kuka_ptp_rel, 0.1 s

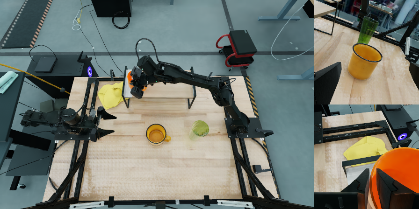R joints -18 130 133 -40 0 -4, 188 142 244, 22 75 -62, 97 -25 4, 8. L joints -8 0 8 -18 -5 -23, -18 231 188, -4 -98 -17, -94 -2 35, 80. Camera -255 19 914, 43 -1 -90, -1 -100 0

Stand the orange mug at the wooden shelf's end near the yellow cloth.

R: PTP_REL {A1 0.02, A2 -0.14, A3 -0.73, A4 0.63, A5 0.02, A6 0.01}
R: GRIP(0.0)
